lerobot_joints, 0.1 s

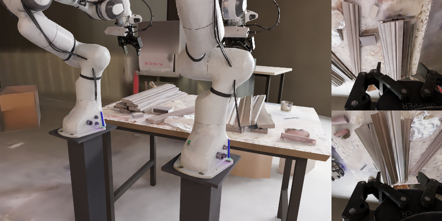R joints 2 -43 5 -158 1 138 5, 414 -260 336, 41 -1 -91, 0 100 -1, 88. L joints -2 -63 -1 -166 3 124 -2, 326 300 333, 35 3 -93, 5 100 5, 88. Camera -807 -624 425, 82 51 -27, 53 -85 1
{"right_j1.pos": 2.1, "right_j2.pos": -43.3, "right_j3.pos": 5.1, "right_j4.pos": -157.6, "right_j5.pos": 0.9, "right_j6.pos": 138.4, "right_j7.pos": 4.8, "right_grip.pos": 99, "left_j1.pos": -2.4, "left_j2.pos": -62.8, "left_j3.pos": -0.6, "left_j4.pos": -166.1, "left_j5.pos": 3.2, "left_j6.pos": 124.2, "left_j7.pos": -1.9, "left_grip.pos": 100}

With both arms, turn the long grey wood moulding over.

{"right_j1.pos": 2.7, "right_j2.pos": -34.3, "right_j3.pos": 8.4, "right_j4.pos": -152.6, "right_j5.pos": 2.4, "right_j6.pos": 140.8, "right_j7.pos": 9.3, "right_grip.pos": 100, "left_j1.pos": -5.0, "left_j2.pos": -65.0, "left_j3.pos": -3.1, "left_j4.pos": -168.2, "left_j5.pos": 0.8, "left_j6.pos": 122.7, "left_j7.pos": -4.6, "left_grip.pos": 100}
